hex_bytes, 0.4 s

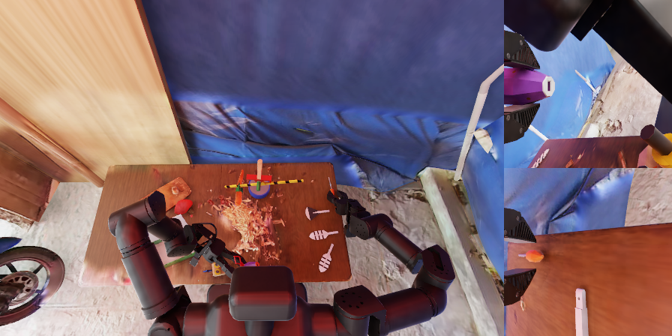R 398 1234 467, -5 71 70, -100 0 -6, 34. L -47 1106 88, 80 26 -55, 29 63 72, 44. Camera 1268, -1 90 44, 100 1 0

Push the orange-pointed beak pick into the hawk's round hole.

7F47FE885800800800B19800800800800800800FFF
